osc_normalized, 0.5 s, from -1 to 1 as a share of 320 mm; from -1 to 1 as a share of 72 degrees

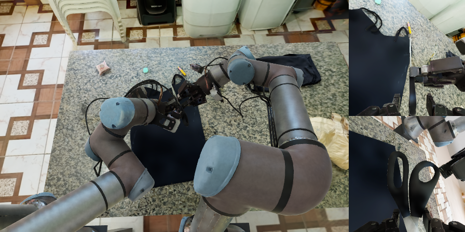R 522 -94 197, -28 77 -57, 13 62 77, 39. L 459 -62 263, 40 -44 -80, 28 -77 57, 44. Camera 99 -66 1000, 41 -1 -91, -2 -100 0

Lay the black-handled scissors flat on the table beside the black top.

[0.000, 0.000, 0.000, 0.000, 0.000, 0.000, 0.99, 0.048, -0.055, -0.098, 0.002, 0.001, 0.000, 0.37]
